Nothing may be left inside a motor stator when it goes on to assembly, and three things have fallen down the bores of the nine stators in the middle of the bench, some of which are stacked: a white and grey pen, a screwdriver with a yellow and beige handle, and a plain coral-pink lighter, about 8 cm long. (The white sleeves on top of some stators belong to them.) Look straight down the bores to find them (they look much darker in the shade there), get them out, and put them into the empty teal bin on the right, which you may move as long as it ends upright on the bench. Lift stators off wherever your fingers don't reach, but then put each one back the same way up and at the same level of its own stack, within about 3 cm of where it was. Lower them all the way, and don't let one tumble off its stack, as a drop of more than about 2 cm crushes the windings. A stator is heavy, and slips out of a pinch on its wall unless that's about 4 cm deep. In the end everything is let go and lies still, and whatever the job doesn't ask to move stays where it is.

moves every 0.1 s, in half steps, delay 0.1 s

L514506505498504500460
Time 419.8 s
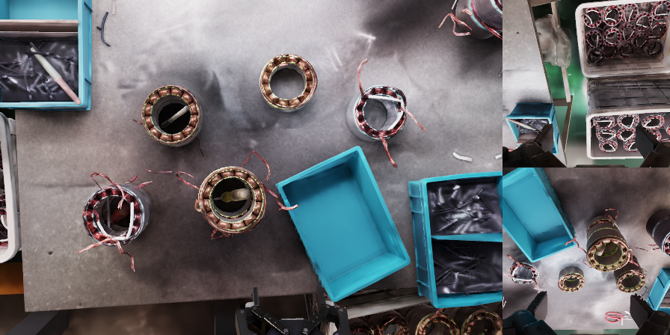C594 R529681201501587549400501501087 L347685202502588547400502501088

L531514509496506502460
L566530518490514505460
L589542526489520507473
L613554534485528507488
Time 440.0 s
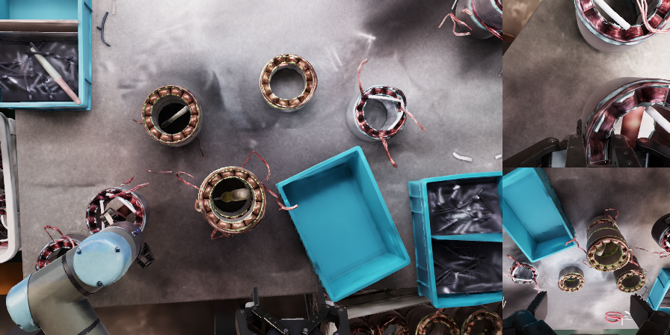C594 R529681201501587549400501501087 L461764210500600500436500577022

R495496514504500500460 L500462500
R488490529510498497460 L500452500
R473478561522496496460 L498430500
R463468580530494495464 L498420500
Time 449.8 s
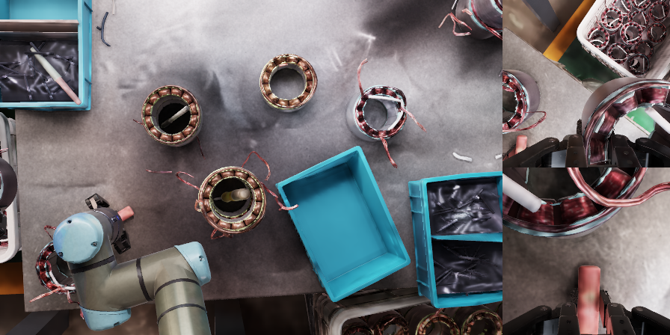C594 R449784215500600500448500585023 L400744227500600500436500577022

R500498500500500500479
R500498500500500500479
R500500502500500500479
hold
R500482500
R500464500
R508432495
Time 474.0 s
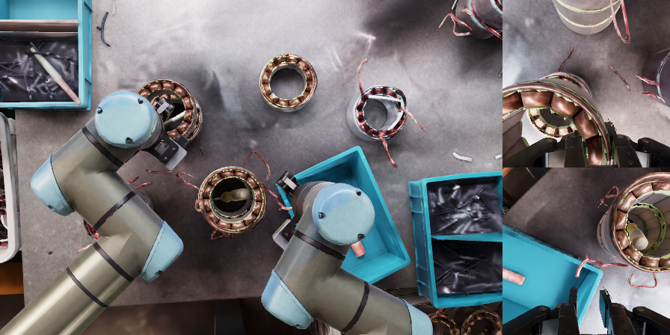C594 R538732233500600500429500570026 L468746262499600499435499424026

R375482587500526500500 L411482518
R375484587500526500500 L382486526
R375486587500526500500 L368486527
R379498585500522500500 L360486530
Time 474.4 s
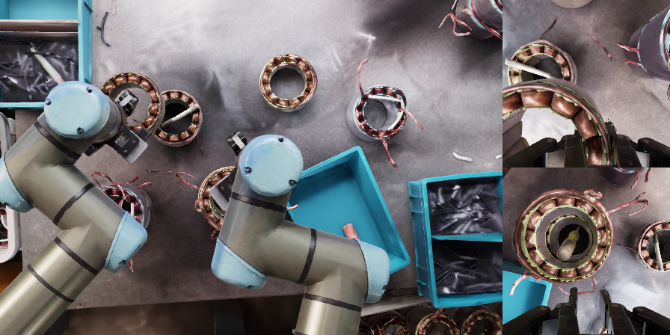C594 R518729247500600500440500580026 L452746264499600499435499424026

R385510582500518500500 L366486528
R392540576500514500500 L388486524
R398558571500510500500 L405488520
R411580562 L437488515
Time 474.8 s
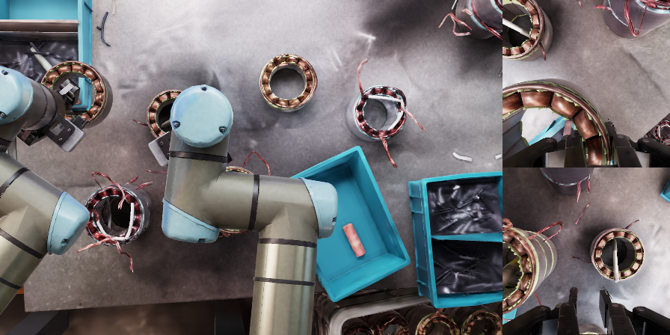C594 R497733261500600500449500586026 L429746269499600499435499424026

R422584555 L453488512
R445570539 L481486508
R460550530 L492488505
R483522514 L502488504
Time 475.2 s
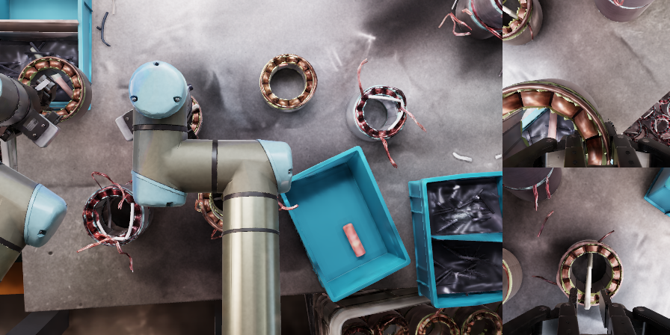C594 R484746270500600500450500587026 L421746270499600499435499424026

R493510507 L502488504
L502488504
L502488504
L502490504
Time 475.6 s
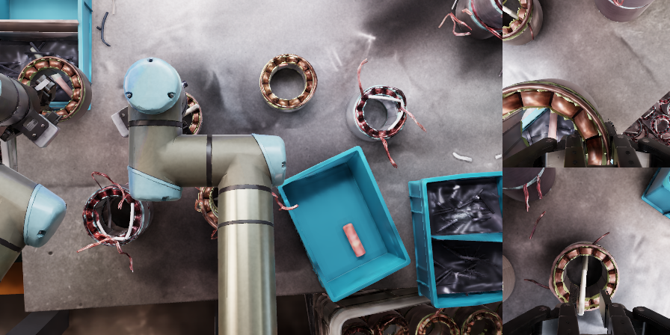C594 R483748271500600500450500587026 L421745270499600499435499424026

L502492504
L500496502
hold
hold
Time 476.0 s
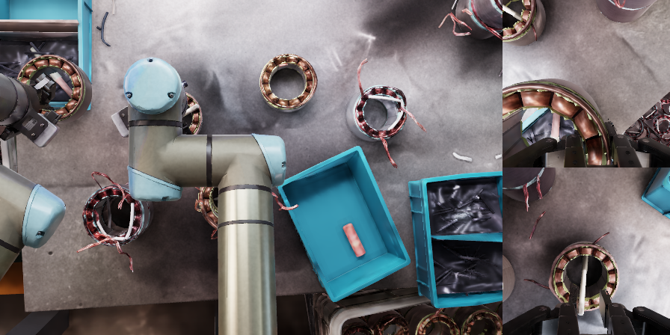C594 R483748271500600500450500587026 L421744271500600500435500424026

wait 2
R502514500500504500500
R504528500500508500500
R508562499500514500500
R512584499498516500500
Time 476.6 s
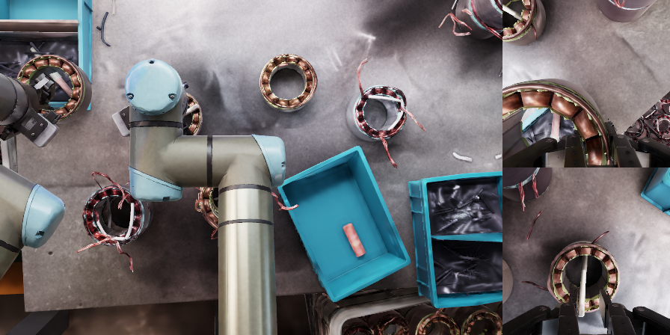C594 R483752272500600500454500589026 L421744271500600500435500424026

R510598499498514500500
R506594499498508500500
R502584498
R502572498
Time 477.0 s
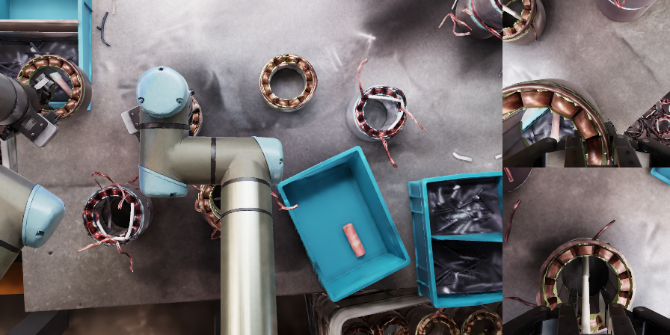C594 R484769272500600500460500591026 L421744271500600500435500424026

R502556498
R502546500
R502528498
R502514498
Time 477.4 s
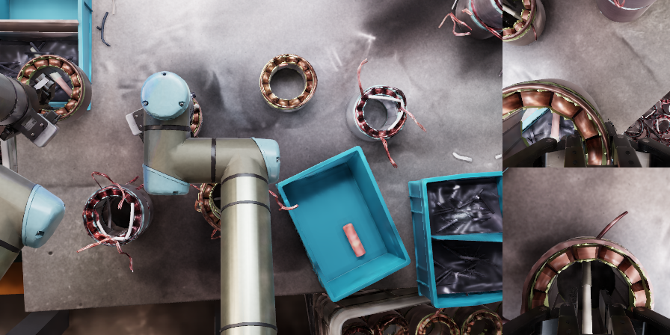C594 R484777272500600500460500591026 L421744271500600500435500424026

R500504498500500500474
R500502500500500500474
R500502498500500500474
R500502498500500500490
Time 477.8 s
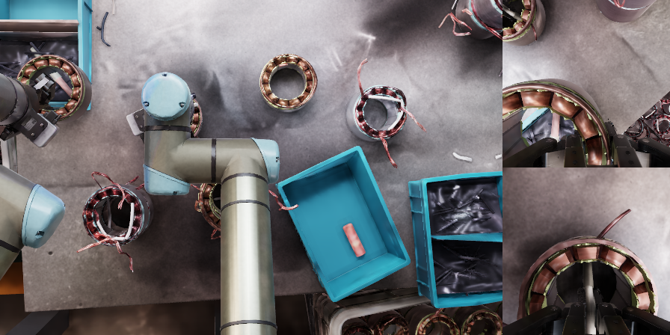C594 R484778272500600500460500591009 L421744271500600500435500424026

R500502498500500500491
R500500498500500500491
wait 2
R504484500
R506466501
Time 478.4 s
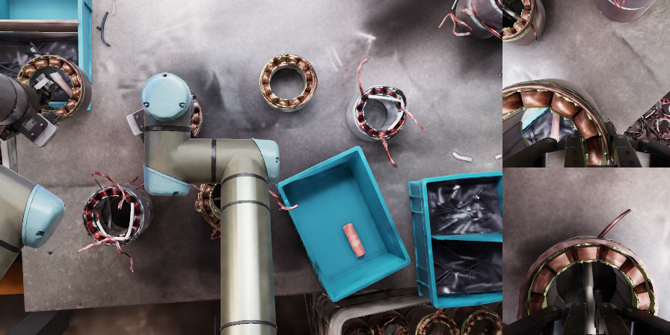C594 R484778272500600500460500591009 L421744271500600500435500424026

R508438503
R506422505
R505392506
R502372504
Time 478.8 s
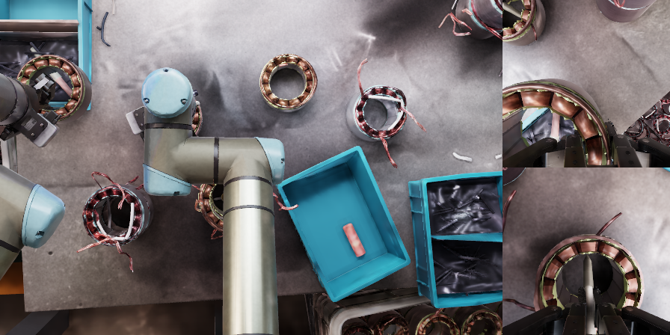C594 R486767272500600499460500591009 L421744271500600500435500424026

R502350504
R502346502
R500342502
R500344502
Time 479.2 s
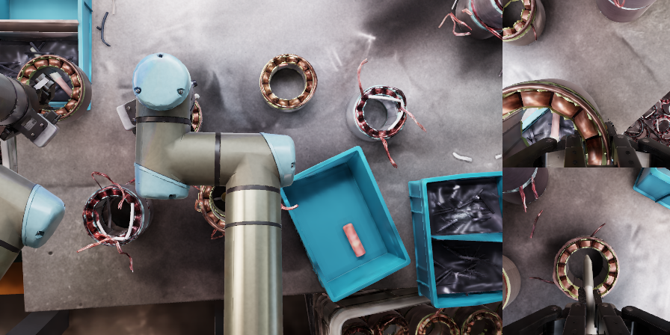C594 R486742272500600499460500591009 L421744271500600500435500424026

R509366493498494500491
R517386486496490500491
R543426464492472503491
R562452448488460505491
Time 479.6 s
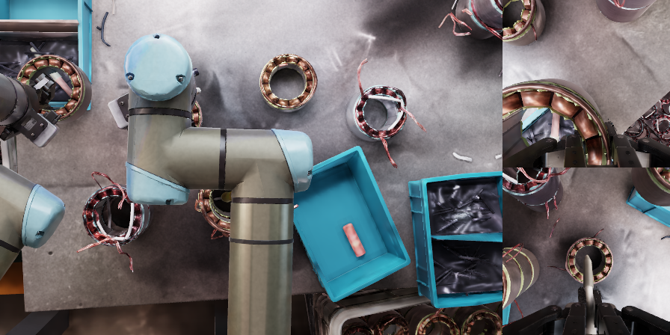C594 R488719270499600497455502589009 L421744271500600500435500424026

R594484424483440508491 L512500497
R607498410479432510491 L524500496
R618506401477426510491 L547500492
R618506400475426510491 L563500491
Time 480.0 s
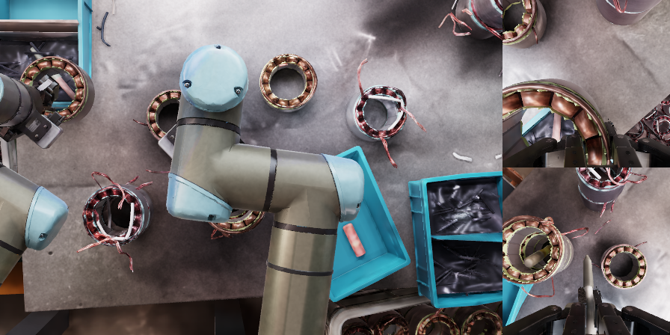C594 R504716257497599485426508566009 L423744270500600500435500424026

R618506400475424508491 L591502484
R618508400475424508491 L605502483
R618508401477424508491 L627502479
R620508401475426510491 L632504477
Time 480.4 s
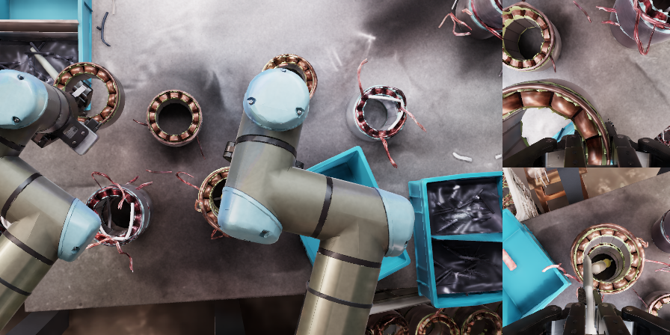C594 R526718239503595469403510523009 L439744267500600500435500424026

R618512403477428510491 L630504477
R616516406477432508491 L621504480
R607534412482444506491 L597514484
R601548417484452505491 L581522485
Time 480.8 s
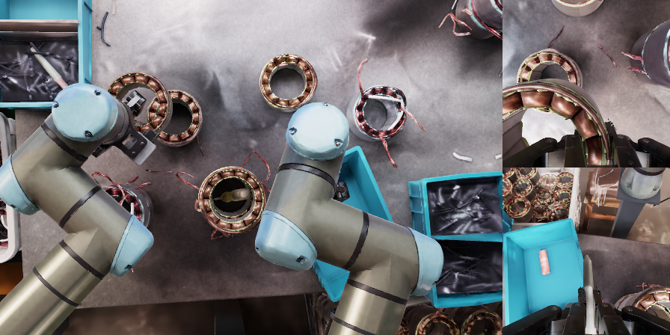C594 R547721221514590459403504477009 L462744263500600500435500424026

R588576426490468505491 L551534490
R583590435494478503491 L540538495
R569600444498492500491 L522542498
R562598450 L514544499
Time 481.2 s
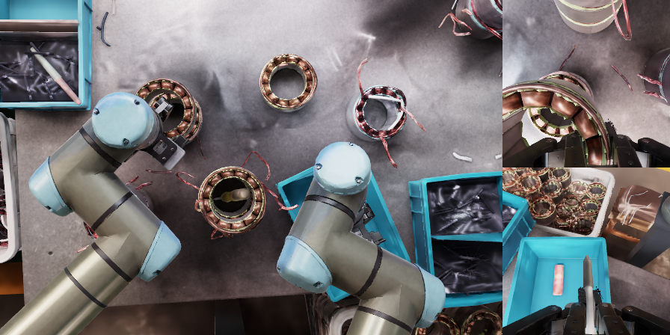C594 R563735208520588456409500459009 L471749261500600500435500424026

R543576464 L506536499
R532556475 L504530500
R515524489 L502518500
R508510495 L502512500
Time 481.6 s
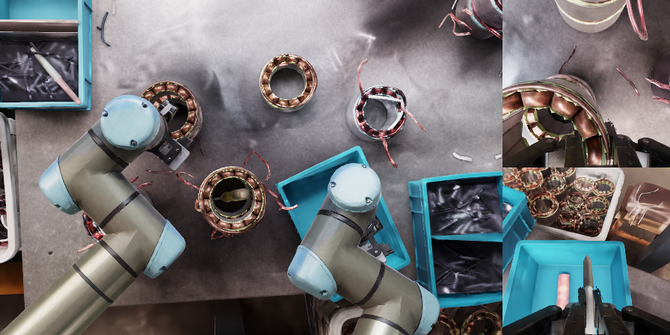C594 R570748202520588456409500458009 L472754261500600500435500424026

L502504500
L502504500
hold
hold
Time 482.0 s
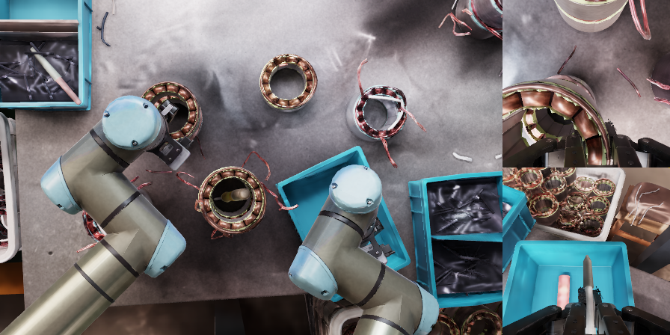C594 R571749201520588456409500458009 L473755261500600500435500424026

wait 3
R500516500 L500510500
R500532500 L500522500
R502566500 L500538500
R502586500 L500546500
R502598500 L500540500
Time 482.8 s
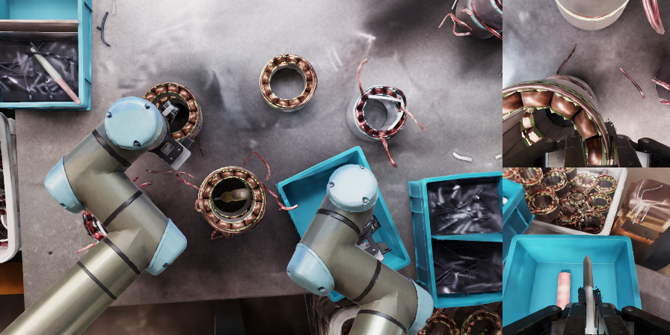C594 R571756202520588457409500458009 L473760261500600500435500424026

R502594500 L498530500
R502576498 L500520500
R502562498 L498518500
R502546498 L498510500
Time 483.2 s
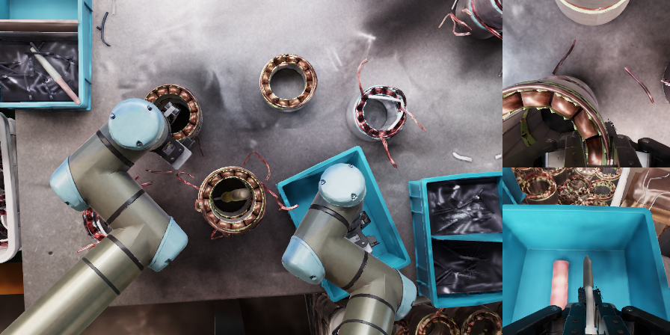C594 R572773202520588457409500458009 L473765261500600500435500424026

R500544498 L498504498
R500526498 L498502498498502500521
R500512498 L498502498498502500521
R500500498500500500515 L500500498498502500521
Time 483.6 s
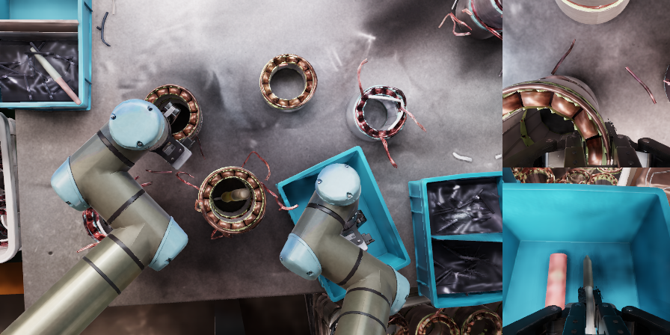C594 R572778202520588456409500458009 L473766261500600500434500425029

R500500498500500500515 L498504498500500500514
R500500498500500500515 L498504498
R500500500500500500506 L498502498
hold
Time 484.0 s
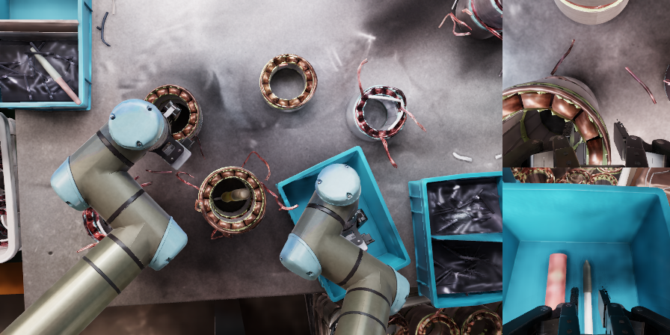C594 R572778202520588456409500458024 L473766261500600500434500425046

hold
hold
R497484506 L500482500
R493468515 L500466500
R488432527 L500428500
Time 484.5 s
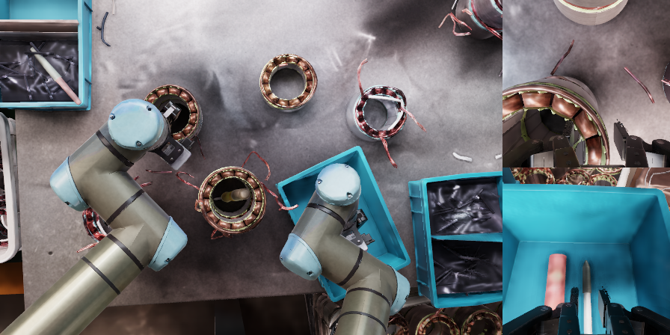C594 R572777202520588456409500458024 L473764261500600500434500425046

R487412531 L500402500
R490388525504506500500 L502372498
R497382516508514499500 L504364496
R508398503520536498522 L516376477500506500500
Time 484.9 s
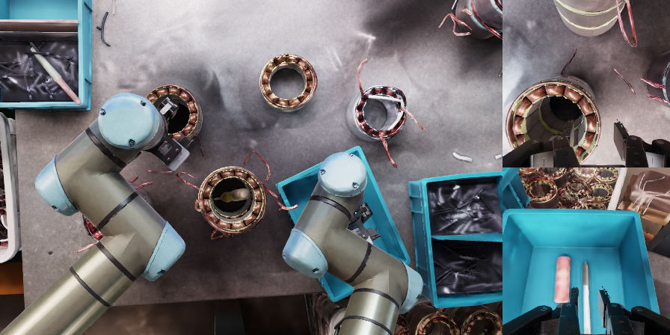C594 R570761206519588456408500460024 L473746261500600500434500425046

R520424498530554497522 L530396457500512500500
R525446492538568497522 L552428425500524500500
R528448494538570497509 L566446408500528500500
R527450492538572499500 L579466389500534500500
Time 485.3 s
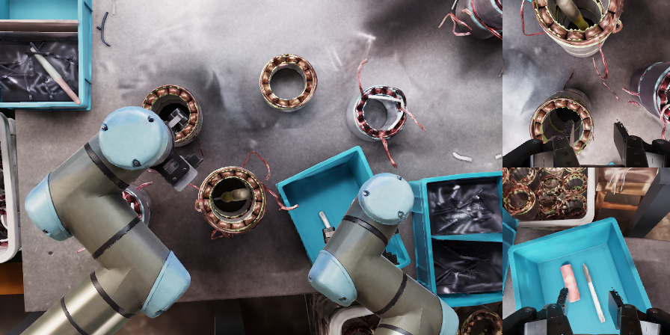C594 R573747206508595469400506493046 L479728252500600500427500431046

R527450492538572499500 L582472384498534500500
R525452492536566499500 L577476389498534500500
R524456494532560497500 L571478397500530500500
R518468494524544498500 L552484423500522500500
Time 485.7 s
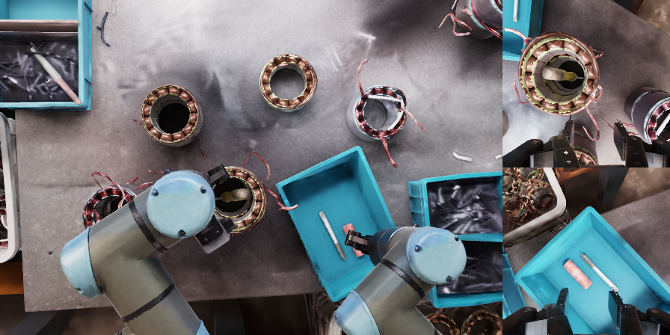C594 R578738204500600490407504537046 L494722232500600499414500448046

R514478497516532499500 L535492445500516500500
R506490499508514499500 L516496477500508500500
R502496500504506500500 L507498489
hold
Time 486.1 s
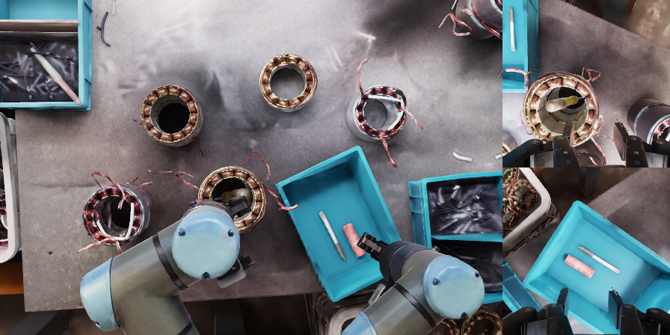C594 R580735204500600499416500553046 L500720223501600500410500456046

hold
hold
hold
L502518498
L502532498
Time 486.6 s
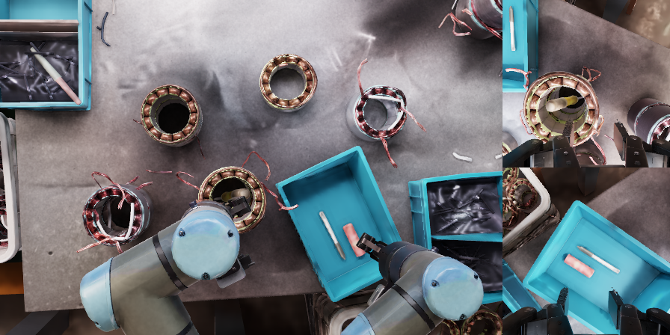C594 R580735204500600500416500553046 L500721223501600500410500456046

L502566498
L502588498
L502606498
L502606498
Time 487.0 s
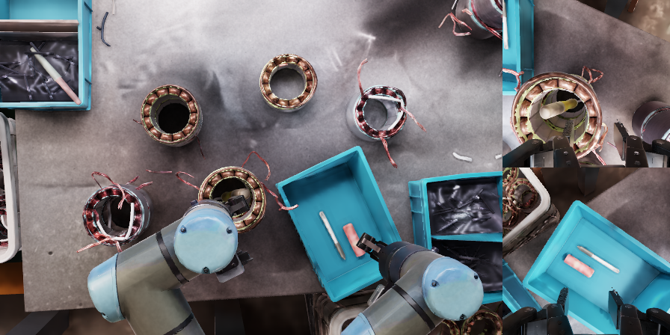C594 R580735204500600500416500553046 L500732223501600500410501457046

L500590498
L500574498
L500556500
L500548500
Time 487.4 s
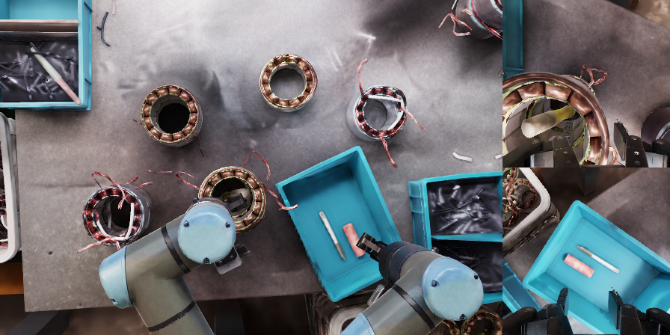C594 R580735204500600500416500553046 L500747223501600500410501457046

L500528500
L500516500
L500506500498500502460
L500506500500500502460
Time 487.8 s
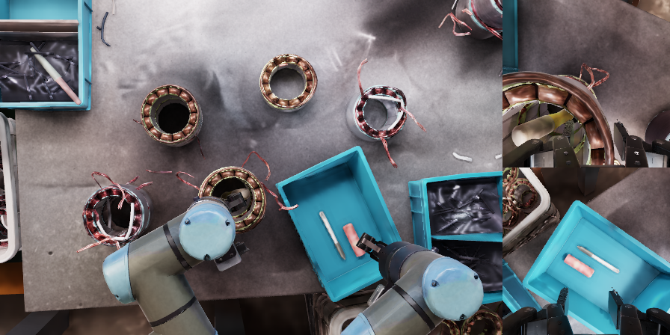C594 R580735204500600500416500553046 L500751223501600500410501457046

L500504500500500502460
L500504500500498500469
L500502498498498500476
L500502498498500500476
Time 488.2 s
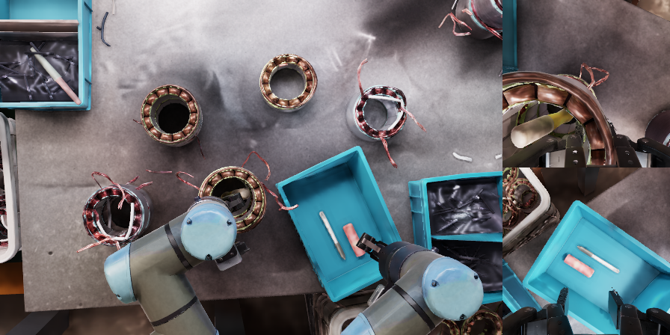C594 R580735204500600500416500553046 L500751223500600500410500456025

L500502500500500502476
hold
hold
hold
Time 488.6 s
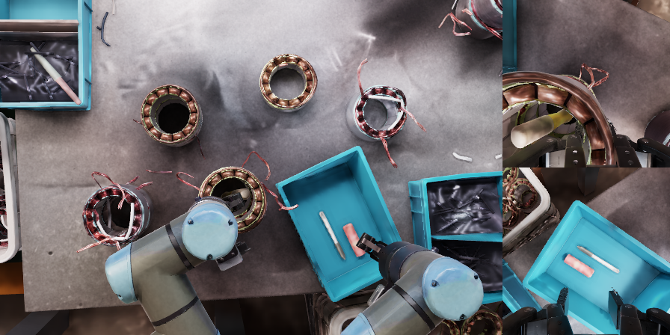C594 R580735204500600500416500553046 L500751223500600500410500456025

hold
L500500500
L500498500
L500496500
L500494500
L500492500
L502490500
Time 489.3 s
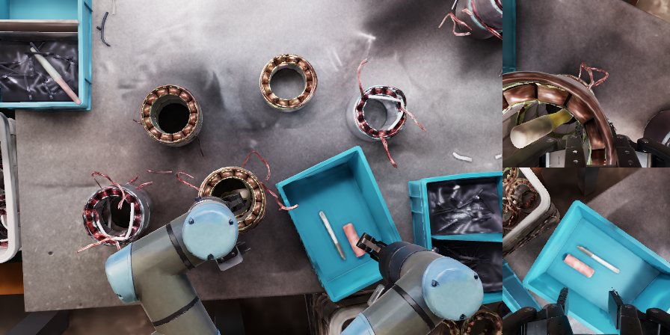C594 R580735204500600500416500553046 L500751223499600500410499456025

L502488500
L502488502
L502486502
L502482502
